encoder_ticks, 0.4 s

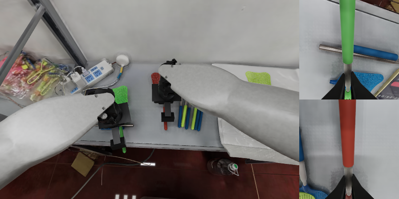R joints -57 -4 88 52 52 35 59, 630 121 40, 13 1 -99, -6 100 0, 8. L joints 50 56 -85 -93 -49 -23 56, 531 292 56, 14 5 -99, -30 96 0, 8. Torso joints -248. Base. Head 0 58. Camera 373 154 572, 43 5 -90, 6 -100 -2
1400,1998,3050,2645,2642,2441,2718,8,2621,2685,1081,992,1496,1791,2690,8,-248,0,0,2048,2048,2703

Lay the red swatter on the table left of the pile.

1395,1991,3045,2660,2633,2439,2732,0,2621,2685,1081,992,1496,1791,2690,0,-248,0,0,2048,2048,2703
